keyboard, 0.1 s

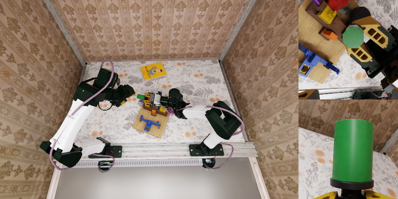R -42 755 432, -97 8 24, 17 -48 86, 18. L -120 643 378, 52 78 35, 73 -62 30, 53. Camera 958, -2 87 49, 100 3 0

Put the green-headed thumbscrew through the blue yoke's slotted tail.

R> a1 r1 s1 x18 L> d1 f1
